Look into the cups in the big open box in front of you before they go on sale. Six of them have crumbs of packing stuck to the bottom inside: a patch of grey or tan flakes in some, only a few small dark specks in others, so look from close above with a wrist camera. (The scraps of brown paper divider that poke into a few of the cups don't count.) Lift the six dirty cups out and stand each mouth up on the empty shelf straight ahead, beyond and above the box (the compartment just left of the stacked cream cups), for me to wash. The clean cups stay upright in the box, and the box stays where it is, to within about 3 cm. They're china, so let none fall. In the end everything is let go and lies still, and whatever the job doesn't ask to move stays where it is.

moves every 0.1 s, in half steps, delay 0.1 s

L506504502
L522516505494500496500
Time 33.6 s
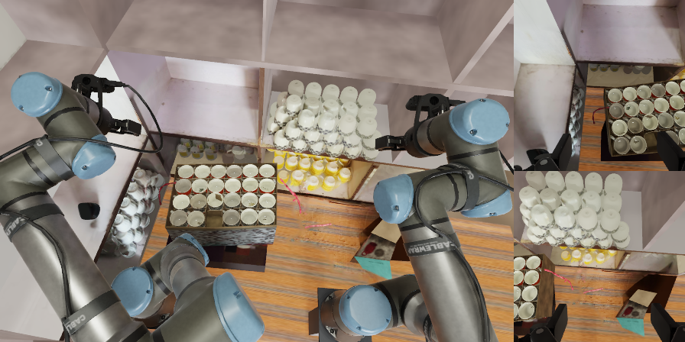C559 R591667367505589546600498493088 L408668380504589545600499492087

L548534508488498493500
L574552511482498489500
L598564511480498491500
L614574505476498491500
L630582494474496495500
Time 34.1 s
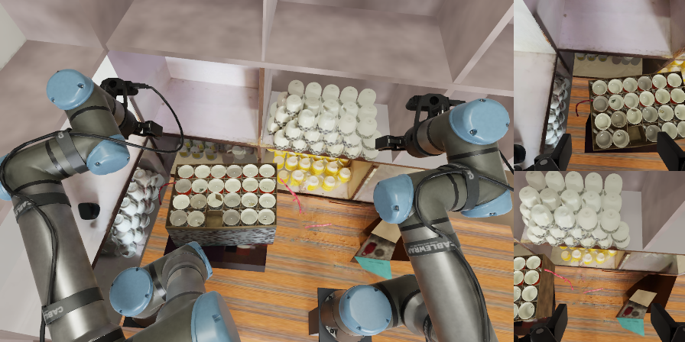C559 R591667367505589546600498493088 L422678382509593535600492494087

L637588484474496499500
L639590472474496503500
L634586462476496507500
L626580454480496509500
L610572449485496511500
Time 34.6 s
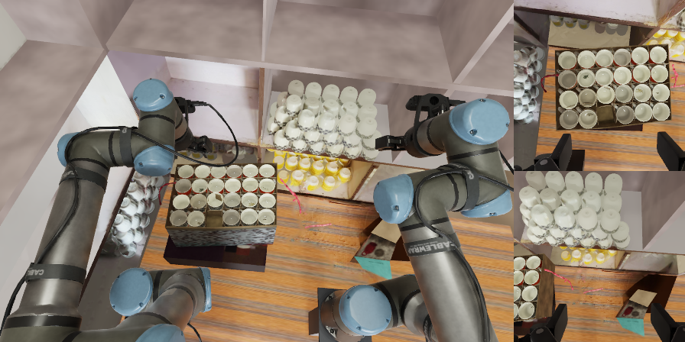C559 R591667367505589546600498493088 L453697377507598516600493499087

L590560452489498512500
L566546459494498510500
L541528474496500506500
L519512487
L504502498
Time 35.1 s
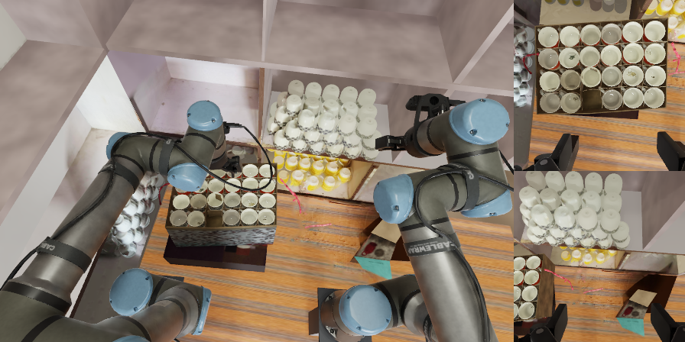C559 R591667367505589546600498493088 L470708368500600509600500500087

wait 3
L502502504
L507512514502500502500
L517524531506502502500
L526538545508502502500
L535554556510504502500
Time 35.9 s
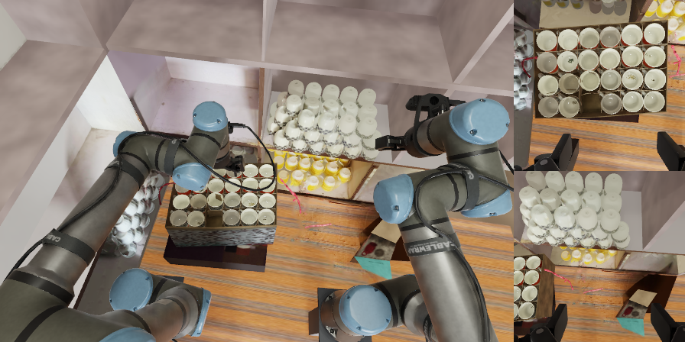C559 R591667367505589546600498493088 L472710370499599510600501500087

L543566562512504503500
L551578564514504503500
L557586563516504503500
L563596559518504503500
L566600553518504501500
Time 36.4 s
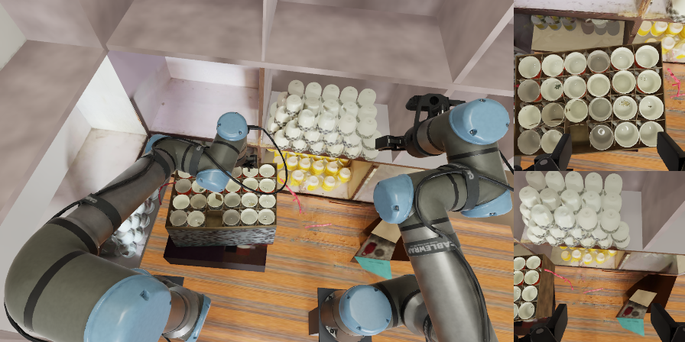C559 R591667367505589546600498493088 L483727386498598522600503497087

L566604543518504499500
L567604533518504499500
L565602523518506499500
L561598513518504499500
L556594503516504499500
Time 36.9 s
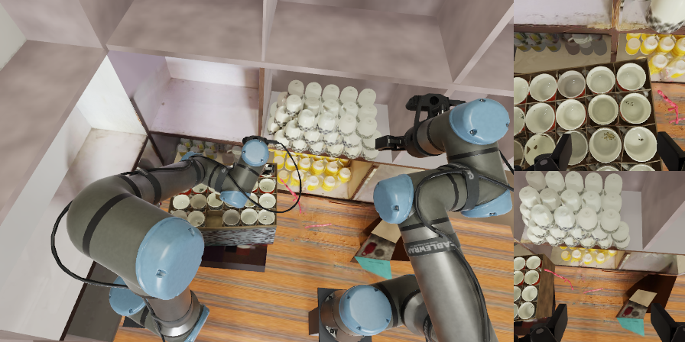C559 R591667367505589546600498493088 L498750395500593536600503494087

L550586494514502499500
L543576490512504497500
L533564487512502497500
L525552485510502496500
L519538487508500498500
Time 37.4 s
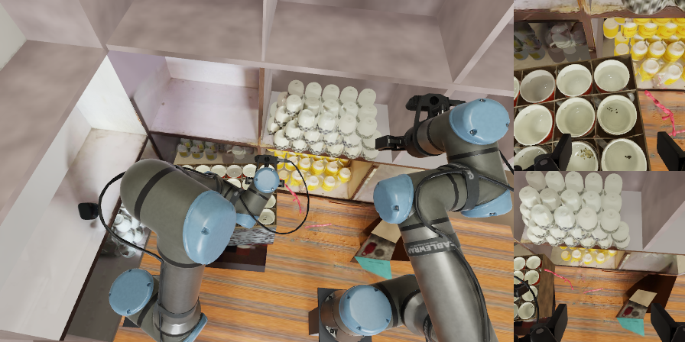C559 R591667367505589546600498493088 L509768394503588547600502491087

L510524490
L504512496
L500504498
hold
hold
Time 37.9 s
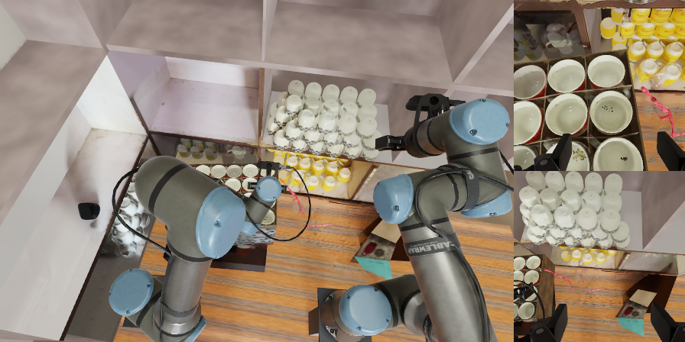C559 R591667367505589546600498493088 L510772393503587549600501491087

hold
L502510504500502500460
L502518510500502500460
L501526514500500500460
L501524516500500500460
L503524516500500500460
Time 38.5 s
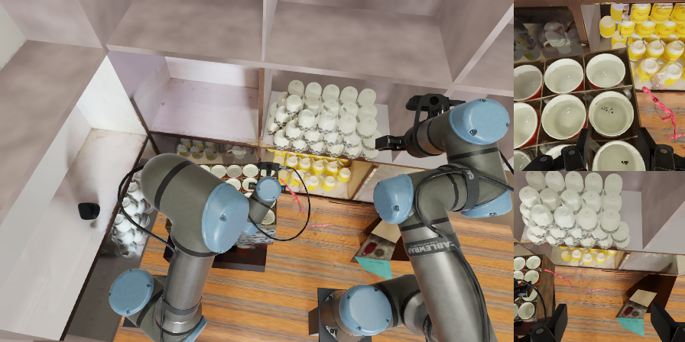C559 R591667367505589546600498493088 L511775394503587549600501491050

L503524516500500500462
L503524516500500500474
L501526516500500500489
L501524516
L501526516
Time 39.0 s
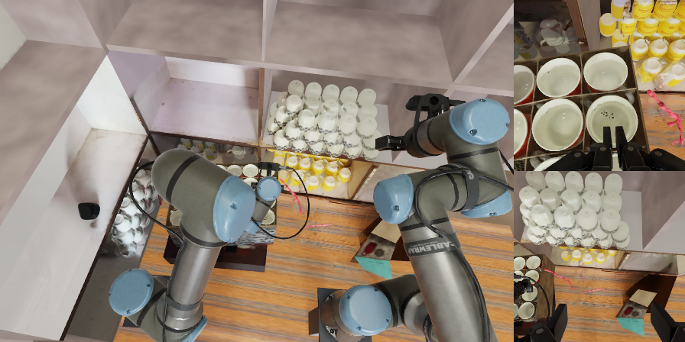C559 R591667367505589546600498493088 L511781397503587549600502491008

L503524516
L503524516
L503526516
L501528518
L501518512
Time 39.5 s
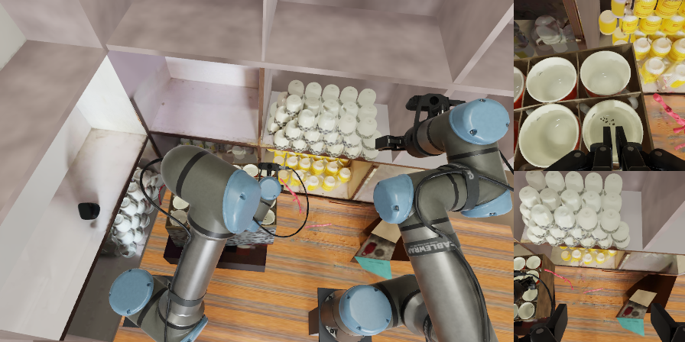C559 R591667367505589546600498493088 L511786400503587549600502491008

L501518512
L501520514
L501518512
L500508506500500500540
L500500502500500500540
